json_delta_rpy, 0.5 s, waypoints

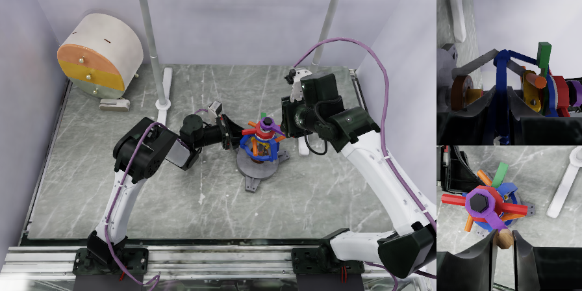R 303 -171 255, 66 25 -71, 32 -95 -3, 18. L 358 -93 113, 27 -96 4, 4 5 100, 12. Camera -175 42 954, 51 -4 -86, -1 -100 4

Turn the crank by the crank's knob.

{"right": {"position": {"x": -23.6, "y": 20.8, "z": -2.6}, "rotation": {"roll": 0.0, "pitch": 0.3, "yaw": -1.7}, "grip": 0.00}, "left": {"position": {"x": 4.2, "y": 1.5, "z": -10.0}, "rotation": {"roll": 2.5, "pitch": 1.3, "yaw": 2.3}, "grip": 0.00}}
